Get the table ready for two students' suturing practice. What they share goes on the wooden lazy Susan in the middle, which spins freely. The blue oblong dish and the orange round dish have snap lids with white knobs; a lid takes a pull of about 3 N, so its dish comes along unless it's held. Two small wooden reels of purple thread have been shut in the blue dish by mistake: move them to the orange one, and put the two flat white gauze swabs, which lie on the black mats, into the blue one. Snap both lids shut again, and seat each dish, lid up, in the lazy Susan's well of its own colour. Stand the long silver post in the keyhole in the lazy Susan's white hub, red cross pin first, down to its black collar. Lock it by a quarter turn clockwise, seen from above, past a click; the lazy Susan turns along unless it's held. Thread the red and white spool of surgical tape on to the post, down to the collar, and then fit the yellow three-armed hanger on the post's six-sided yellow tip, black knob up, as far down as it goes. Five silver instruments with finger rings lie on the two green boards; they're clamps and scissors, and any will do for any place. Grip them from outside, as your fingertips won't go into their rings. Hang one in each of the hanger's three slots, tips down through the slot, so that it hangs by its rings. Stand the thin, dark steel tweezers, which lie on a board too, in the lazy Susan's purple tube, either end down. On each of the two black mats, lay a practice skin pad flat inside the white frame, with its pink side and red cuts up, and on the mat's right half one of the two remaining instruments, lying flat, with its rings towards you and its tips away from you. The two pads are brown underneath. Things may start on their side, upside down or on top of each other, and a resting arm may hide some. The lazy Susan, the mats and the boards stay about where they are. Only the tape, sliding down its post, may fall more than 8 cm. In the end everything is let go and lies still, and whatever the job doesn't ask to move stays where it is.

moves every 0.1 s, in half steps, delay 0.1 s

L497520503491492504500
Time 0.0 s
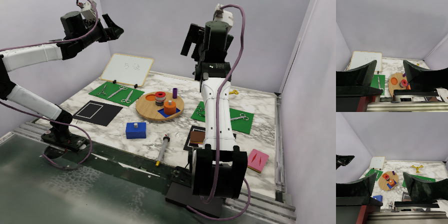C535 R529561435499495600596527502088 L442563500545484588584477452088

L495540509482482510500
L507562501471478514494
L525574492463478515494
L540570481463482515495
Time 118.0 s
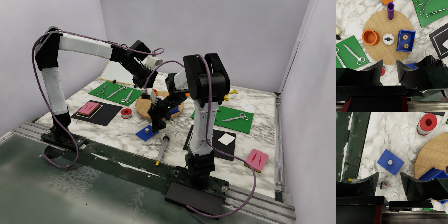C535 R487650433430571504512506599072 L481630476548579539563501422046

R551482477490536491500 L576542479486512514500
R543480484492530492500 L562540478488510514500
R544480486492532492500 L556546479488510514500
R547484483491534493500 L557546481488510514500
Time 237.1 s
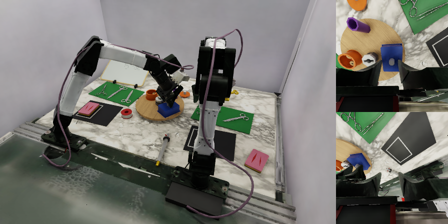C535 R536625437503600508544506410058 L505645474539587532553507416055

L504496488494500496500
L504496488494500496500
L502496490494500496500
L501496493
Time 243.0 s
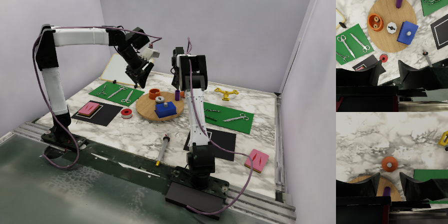C535 R526650513524578557592501461065 L472618472536587533564502424055

hold
hold
R499504498
R500508496
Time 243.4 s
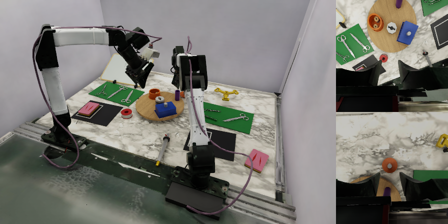C535 R526649514524577559592501461065 L472618472536587533564502424055

R500508496
R500508496
R498506496
R498506496
R498504496
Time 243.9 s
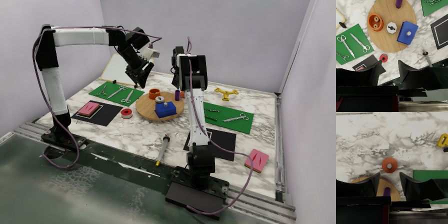C535 R526649514524578558592501461065 L472618472536587533564502424055

R498502496
R498502496
R502508504500500500477
R505514511501500502477
R508526520501498502483
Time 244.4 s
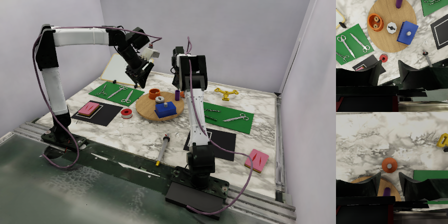C535 R526650514524578558592501461051 L472618472536587533564502424055

R512528528
R508522529
R505512528506498504500
R507504527508500503500
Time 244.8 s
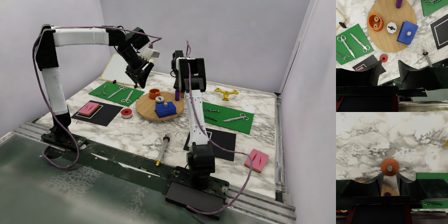C535 R526656516525579556592499461043 L472618472536587533564502424055

R510500528508500503500
R512498528508500503500
R512500523506500504500
R513502521506500504500
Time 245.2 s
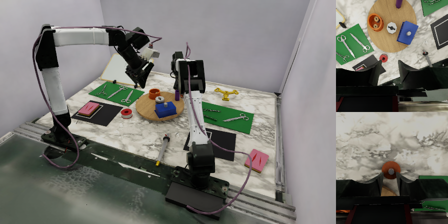C535 R526658518525579557592499462043 L472618472536587533564502424055

R511496515504500505500
R508496508
R507496506
R506496504
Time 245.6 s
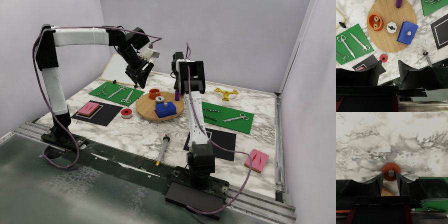C535 R526658519525578557592499461043 L472618472536587533564502424055

R506496504
R506496504
R508496503
R506496504
R506496504
R503496503
hold
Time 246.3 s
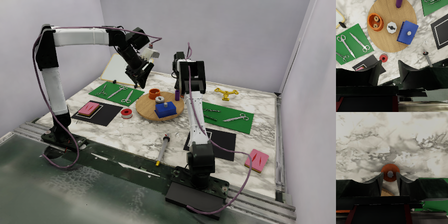C535 R527658519524578558592500461043 L472618472536587533564502424055

R496498500
R495498498
R497496497
R497498497
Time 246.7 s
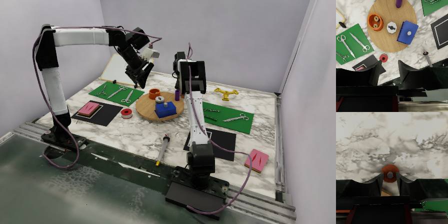C535 R528658520523578558592501461043 L472618472536587533564502424055

R496498495
R496498495
R496498495
R497498497
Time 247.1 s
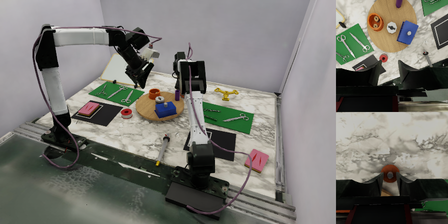C535 R528658520523578559592502461043 L472618472536587533564502424055

R498498496497502499460
R498498496497502499460
R500498496497502499471
R503498497497502499484
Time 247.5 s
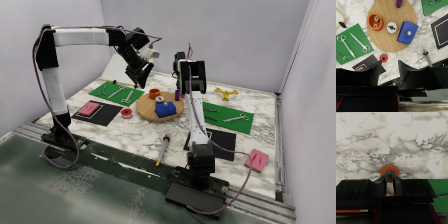C535 R528658520523578559592501461017 L472618472536587533564502424055

R503498497497502499484
R503498497498502501484
hold
hold
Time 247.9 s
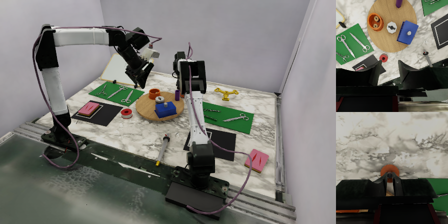C535 R528658519524578558592501461017 L471618472536587533564502424055

hold
hold
R500498504
R500498504
